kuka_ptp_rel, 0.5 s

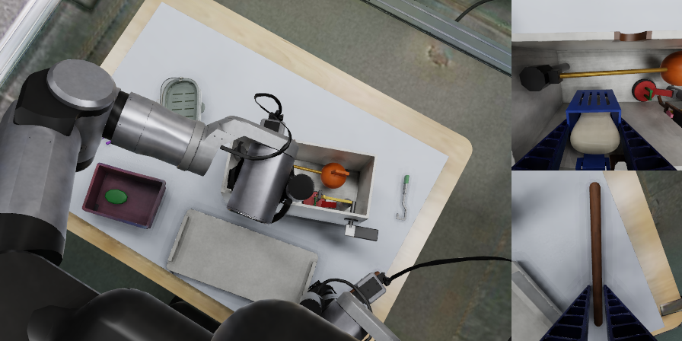R joints -23 -30 72 -101 -12 77 11, 177 -113 15, 19 -8 -98, -40 -91 0, 19. L joints -56 42 -78 -102 48 74 -10, 304 115 112, 14 4 -99, 34 -94 1, 62. Camera 149 44 1125, 17 10 -98, 50 -86 0

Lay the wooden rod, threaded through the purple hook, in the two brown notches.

R: PTP_REL {A1 -0.12, A2 0.10, A3 0.07, A4 0.10, A5 0.04, A6 -0.08, A7 -0.18}
R: GRIP(1.3)
L: PTP_REL {A1 0.50, A2 -0.57, A3 -0.28, A4 1.34, A5 -0.53, A6 -0.82, A7 0.45}
L: GRIP(20.3)
